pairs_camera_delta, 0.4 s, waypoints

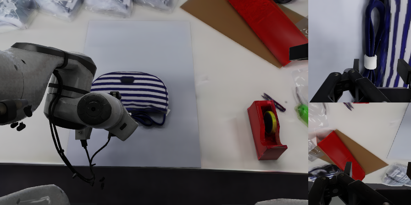R 355 -106 564, 1 -7 100, -100 3 1, 88. L -121 42 870, 2 8 100, -2 -100 8, 66. Camera 867, -2 -46 -89

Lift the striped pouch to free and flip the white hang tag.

R: grip=+1 | L: position x=+17 y=+9 z=+40 rotation rx=+0.2 ry=-0.8 rz=-0.6 grip=-34
